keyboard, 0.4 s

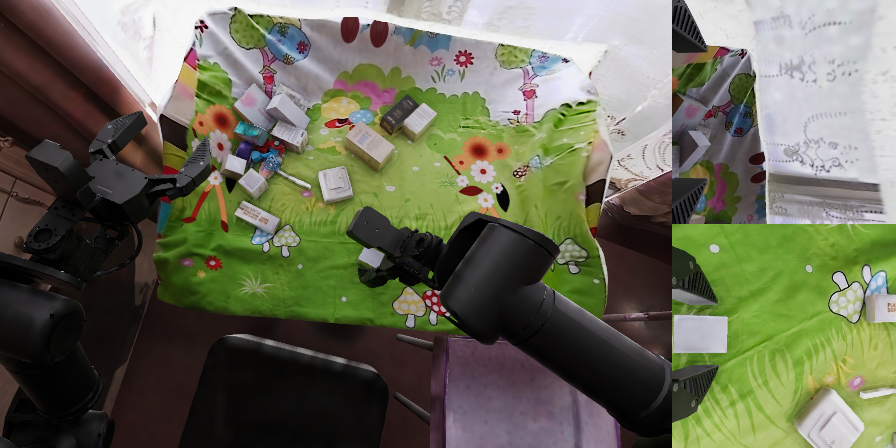R 76 718 137, -31 94 16, 47 0 88, 59. L -240 505 312, 36 26 90, 93 2 -38, 108. Camera 856, 1 96 28, 100 -1 0

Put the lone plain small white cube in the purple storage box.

R> a1 f3 w1
